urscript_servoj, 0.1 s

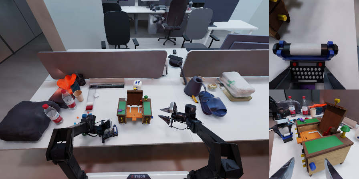R joints -4 88 49 10 -67 -30, 371 -165 188, 38 91 -19, 92 -38 1, 48. L joints 3 102 49 -23 48 74, 316 186 18, 16 -75 -65, -98 -22 1, 52. Camera -57 29 865, 69 -2 -72, -2 -100 1
servoj([-0.0626, 1.5375, 0.8491, 0.1697, -1.1771, -0.5214]) # right
rq_move(116) # right
servoj([0.0470, 1.7768, 0.8545, -0.4020, 0.8407, 1.2960]) # left
rq_move(106) # left

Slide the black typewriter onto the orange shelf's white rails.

rq_move(113) # right
servoj([0.0363, 1.7235, 0.8778, -0.4734, 0.8168, 1.2643]) # left
rq_move(147) # left
